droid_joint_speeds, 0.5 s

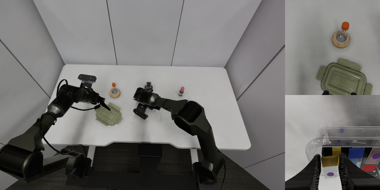R joints 52 123 -89 -28 64 -83, 333 -42 71, 32 -26 -91, 54 84 -5, 21. L joints -11 65 -50 2 47 -2, 282 242 209, 48 -10 -87, -21 -98 -1, 23. Camera -162 -14 910, 56 3 -83, 5 -100 0

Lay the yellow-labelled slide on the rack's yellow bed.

[0.00, 0.00, 0.01, -0.01, -0.01, 0.01, 0.91, 0.00, 0.00, 0.00, 0.00, 0.00, 0.00, 0.77]
